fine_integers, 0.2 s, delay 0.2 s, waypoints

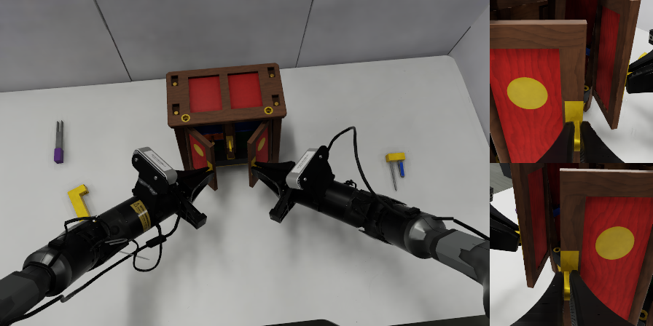R 383 -45 151, 54 79 -30, 79 -60 -15, 4. L 382 53 150, 55 -74 -40, -76 -64 14, 4. Camera 156 6 760, 37 -4 -93, -9 -100 1
38284,-4542,15138,-19529,-8355,-13160,375,38232,5299,15010,20711,-8549,12566,387

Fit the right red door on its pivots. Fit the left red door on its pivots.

38445,-4495,15818,-19371,-8467,-13393,0,38311,5167,15880,20560,-8587,12587,0
